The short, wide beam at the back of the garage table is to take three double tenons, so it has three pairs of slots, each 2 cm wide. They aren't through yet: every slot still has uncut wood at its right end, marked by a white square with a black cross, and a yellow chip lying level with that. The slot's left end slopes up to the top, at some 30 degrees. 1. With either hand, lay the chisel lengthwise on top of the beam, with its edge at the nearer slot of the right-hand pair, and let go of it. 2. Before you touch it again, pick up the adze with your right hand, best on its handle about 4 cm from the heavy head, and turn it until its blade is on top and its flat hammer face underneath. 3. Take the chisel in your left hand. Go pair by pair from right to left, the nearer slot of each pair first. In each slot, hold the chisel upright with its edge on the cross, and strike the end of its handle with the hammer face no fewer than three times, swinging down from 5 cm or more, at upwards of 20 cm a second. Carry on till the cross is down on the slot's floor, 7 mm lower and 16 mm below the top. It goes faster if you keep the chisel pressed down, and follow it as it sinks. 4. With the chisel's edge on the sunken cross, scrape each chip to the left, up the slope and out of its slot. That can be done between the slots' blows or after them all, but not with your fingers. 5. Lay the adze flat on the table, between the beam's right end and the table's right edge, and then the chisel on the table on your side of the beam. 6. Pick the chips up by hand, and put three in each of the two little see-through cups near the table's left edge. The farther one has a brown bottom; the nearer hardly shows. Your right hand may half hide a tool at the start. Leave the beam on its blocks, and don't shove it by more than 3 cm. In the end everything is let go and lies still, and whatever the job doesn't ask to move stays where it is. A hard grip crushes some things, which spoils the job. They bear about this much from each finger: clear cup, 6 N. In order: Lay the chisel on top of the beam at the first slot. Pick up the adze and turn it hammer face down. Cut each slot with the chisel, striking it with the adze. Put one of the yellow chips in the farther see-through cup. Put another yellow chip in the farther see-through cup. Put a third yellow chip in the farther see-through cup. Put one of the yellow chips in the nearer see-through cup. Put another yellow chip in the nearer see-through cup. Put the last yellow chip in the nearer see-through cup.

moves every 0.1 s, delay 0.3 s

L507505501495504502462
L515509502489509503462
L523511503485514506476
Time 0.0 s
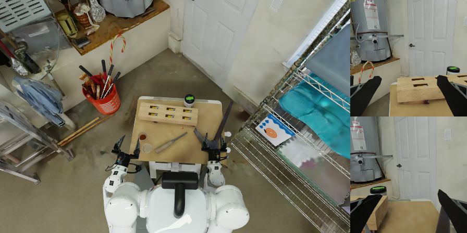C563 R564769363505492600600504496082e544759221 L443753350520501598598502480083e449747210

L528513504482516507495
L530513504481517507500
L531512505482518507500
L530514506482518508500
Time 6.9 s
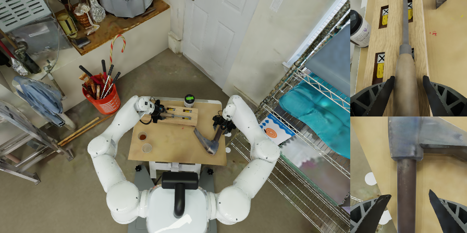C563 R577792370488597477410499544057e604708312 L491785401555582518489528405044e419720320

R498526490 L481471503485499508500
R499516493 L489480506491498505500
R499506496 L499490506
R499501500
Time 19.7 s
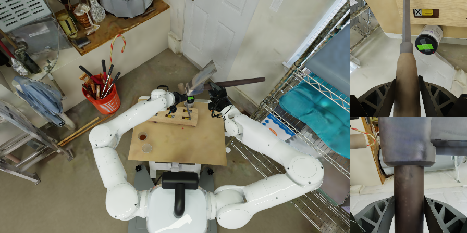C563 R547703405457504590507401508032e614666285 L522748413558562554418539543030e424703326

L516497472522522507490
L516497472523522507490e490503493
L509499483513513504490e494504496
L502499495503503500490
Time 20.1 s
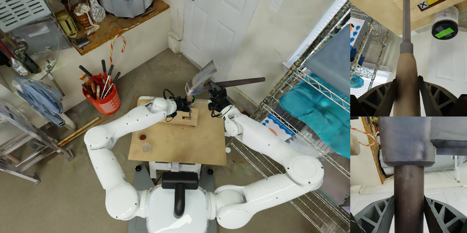C563 R547703405457504590507401508032e614666285 L530746402570550551436511576030e420702324

L499496502
L500496501
L500496501
L500496501
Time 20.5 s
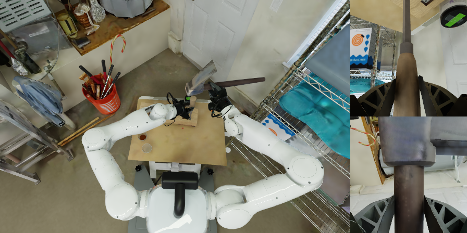C563 R547703405457504590507401508032e614666285 L532747397574547548445500584030e418703323

L500496501
L500497501
L500498501
hold
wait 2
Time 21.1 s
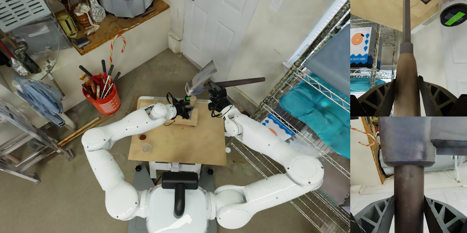C563 R547703405457504590507401508032e614667285 L532746398574547548445500584030e418703323

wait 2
R500503501500500503490 L500505501
R500506501499501507490 L500510501499499501490
R500511501497501510490 L501516499
R499512501497500512490 L502516498
R498513500497499513490 L500517499
R499513501497499513490 L500518499
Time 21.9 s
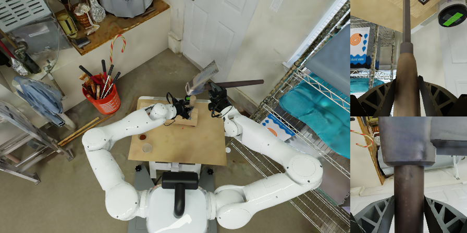C563 R547705405458501591516402509032e615669286 L532748398573547549444500583030e418704323

R499508501498500508490 L501513498
R498503500 L500510497
R498498500 L499510497
R497499499 L499510497
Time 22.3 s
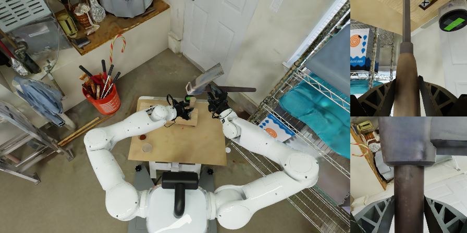C563 R547709405457497590531406512032e616673288 L532751399574546550444500583030e419705323

R497500499 L499509497
R497500499 L499509497
R498500500 L499510496
L499510496
L499509497
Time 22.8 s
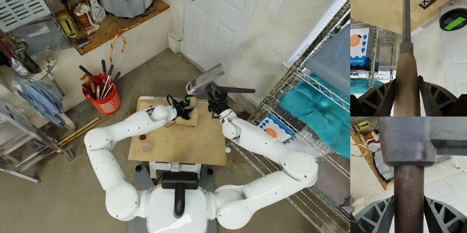C563 R547709406458497591532406512032e616673289 L532751399574546550444500583030e419705323

L499509497
L499510496
L499510496
L499509497
R501532503503499485490 L499509497
R503564506506499471490 L499510496
R506525504498501494490 L499510496
R507460502492502524490 L499509497
R502478503502501506490 L498508497
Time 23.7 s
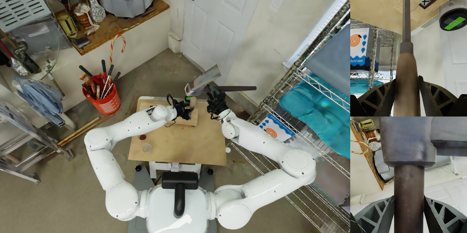C563 R546715406456498590518402507032e615673291 L532751399574545550444500583030e419705323

R496538500509498476490 L498508497
R500530497496500493490 L499508497
R507467498490501523490 L499508497
R503477503503501506490 L499506498
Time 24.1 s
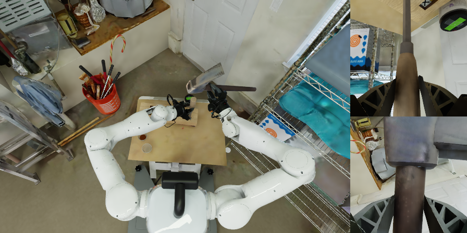C563 R547713408456496590519402505033e614673292 L532752399574546550444500583030e419705323

R497538501509499477490 L499506498
R500531497496500494490 L499506498
R507467498490501523490 L499506498
R503477503502501505490 L499504499
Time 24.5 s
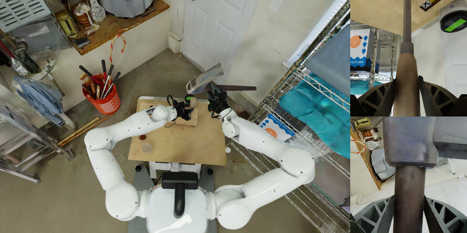C563 R546718408455498589512401504033e614673292 L532752399574546549444500583030e419705323

R496538500509499476490 L499504499
R500530497497500494490 L499504499
R507467499490501524490 L499504499
R504444503499502520490 L499502500
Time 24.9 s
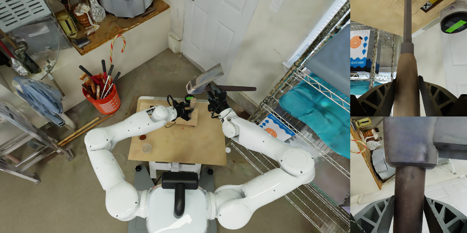C563 R547714408456496590518402505033e614673292 L532753398574546549445500583030e419705323

R497471500503499505490 L499502500
R498505498 L499502500
R502507500 L499502500
R502502500 L499502500
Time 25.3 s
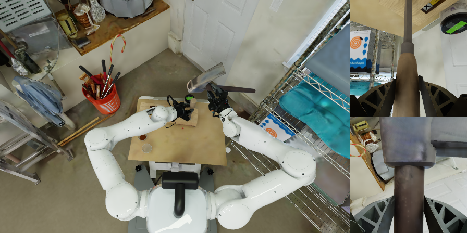C563 R547709407456495590532406511032e615673291 L532753398574547549445500583030e419706323

R502502500 L499502500
R502502500 L499502500
L499502500
L499502500
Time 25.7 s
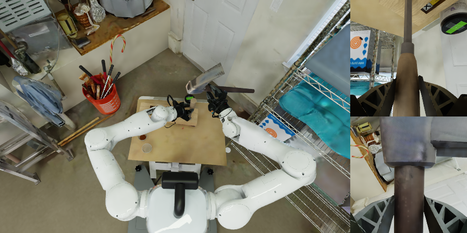C563 R547710407456497590532406512032e615673291 L532753398574547549445500583030e419706323

L499502500
L499502500
L499502500
L499502500
R500532498503500485490 L499502500
R499566495507500471490 L499502500
R499526495498500494490 L499502500
R501461497491500524490 L499502500
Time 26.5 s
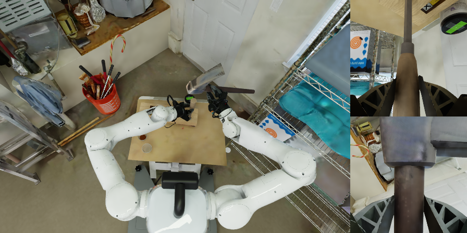C563 R548711407457497590528404510032e615674291 L532753398574547549445500583030e419706323

R500447502498500520490
R494471500504498505490
R496503498
R499506499
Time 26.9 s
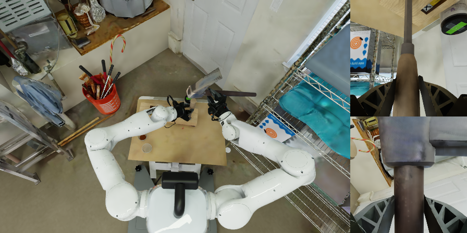C563 R549714406458499591530406513032e615674291 L532753398574547549445500583030e419706323

R499503500
R499503500
R499502500
hold
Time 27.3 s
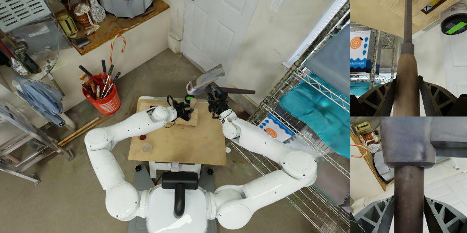C563 R548710406457496590532406511032e615674290 L532753398574547549445500583030e419706323

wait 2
L499497500499500499490
L499492500499499497490
L500493500
L502493500
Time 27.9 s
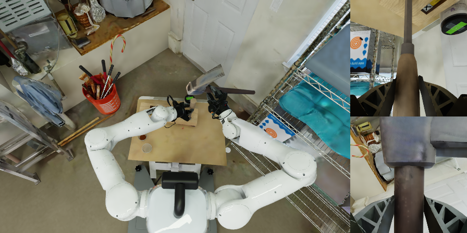C563 R547711406457496590532406511032e615674290 L532753398574547549445500583030e419706323

L503493500
L503493500
L503493500
L502494501
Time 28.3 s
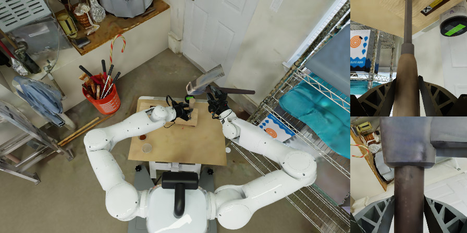C563 R547711406457496590532406511032e615674290 L531753398573547549444502582030e418706323

L496496501
L491499502
L486500503
L484500503
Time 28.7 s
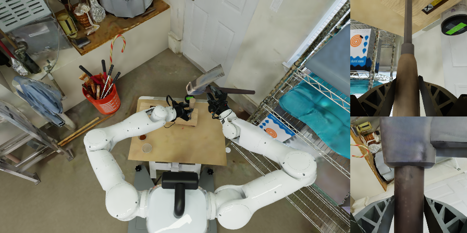C563 R547711406457496590532406511032e615674290 L531753398574546549444503583030e418706322

L484496503
L485492502
R500499506 L486490502
R500498512 L485490503
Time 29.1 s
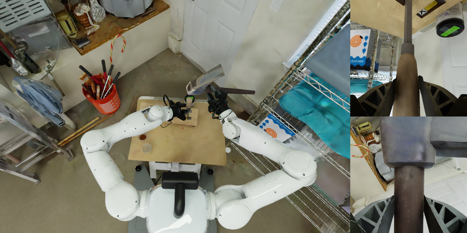C563 R547711406457496590532406511032e615674290 L526752399574546549444503583030e414705320

R502496519 L484491503
R502496523 L484494503
R503496525 L491491502
R502496525 L498487501
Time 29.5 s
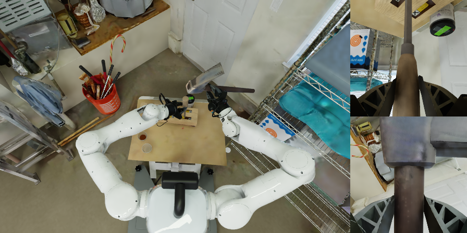C563 R547710410456497590531406512032e613673293 L520749399574546549444503583030e411703318

R502497515 L516490513
R502498505 L530496526
L539501530
L540502529e542510526
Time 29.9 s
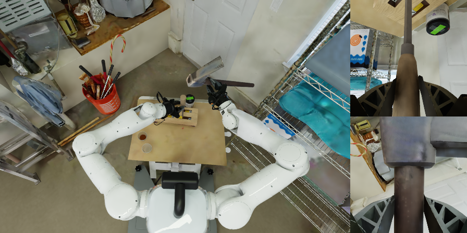C563 R548709418456497590531406512032e610673298 L519746400574546549444503583030e411702318

L524502517e525509514
L510501504
hold
hold
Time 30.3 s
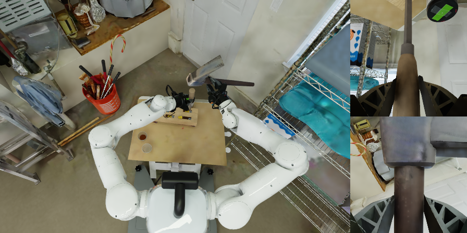C563 R548709419456497590531406512032e610673298 L532746411574546549444502583030e424704326

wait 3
L500503501499500502490
L500508500497500503490
L501510500
L501511500
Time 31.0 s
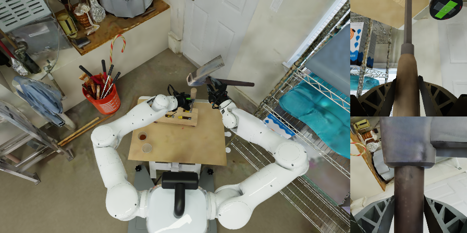C563 R548709419457497590532406512032e610673298 L533747411574546549444502583030e426705327

L500514499
L500516499
L501511499
L499510498
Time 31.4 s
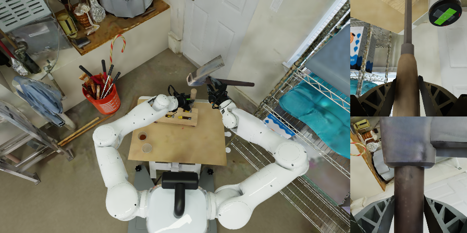C563 R548709419457497590532406512032e610673298 L533751412573549548444503583030e427706328

L498510497
L498510497
L498510497
L498510497
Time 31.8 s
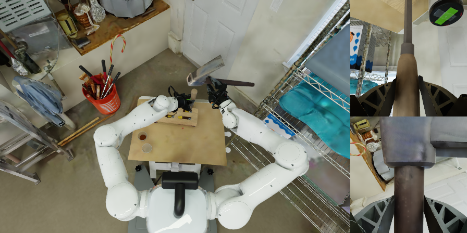C563 R548709419457496590532406512032e610673299 L534751412574547549444503583030e427706328

L498510497
L498509497
L498509497
L498509497
L498509497
L498509497
L498509497
R501532503503501486490 L498509497
R503565506506501471490 L498509497
R503527503498500494490 L498509497
R504463500492500523490 L498509497
R501479502502501505490 L498508498
R494539500509498476490 L498508498
R496532497496498493490 L498508498
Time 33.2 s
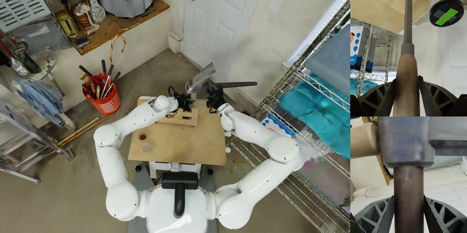C563 R550720420457502590521403513032e607674303 L534752412574547548444503583030e427707328

R505471498489500523490 L498508498
R503478503502502506490 L498506499
R495538500510499476490 L498506499
R496533496497498493490 L498505499
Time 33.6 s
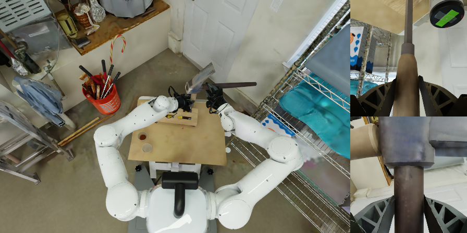C563 R549720420457503590521403513032e606674303 L534752412574548548444503583030e428707328

R504471497489500523490 L498505499
R503478502502501505490 L498504500
R494538499509498476490 L498504500
R497533496496499493490 L498503500
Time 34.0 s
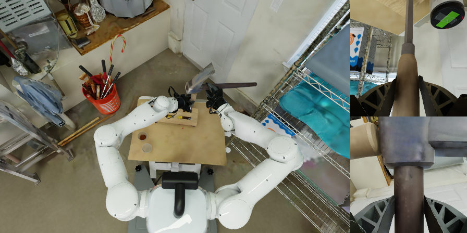C563 R551718420458502591528405514032e606674304 L534753411573548548444503583030e428707328

R505471498490501523490 L498503500
R502445503499501520490 L499502501
R494472500503499505490 L499502501
R496507497 L499502500
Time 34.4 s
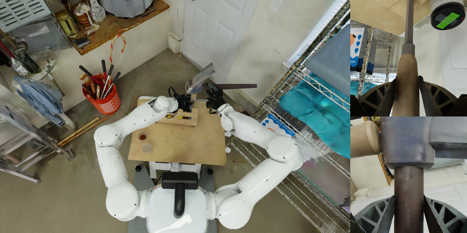C563 R550721420457503590521403513032e607674303 L534753411573548547444503583030e428707328

R500509499
R500505499
R500505499
R500504499
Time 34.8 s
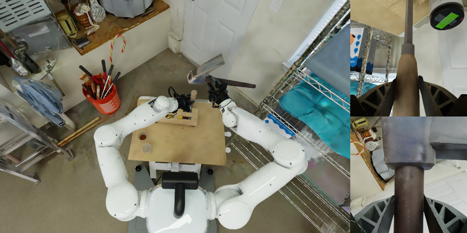C563 R549709421457496590532406511032e609673299 L534753412573548548444503583030e428707328

R500503500
hold
hold
hold
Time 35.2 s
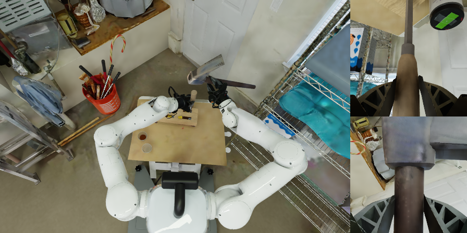C563 R549710420457497590532406511032e609673300 L534753412573548548444503583030e428707328

hold
L499497500
L499493500500499499490
L500493499
L501494500
L502494500
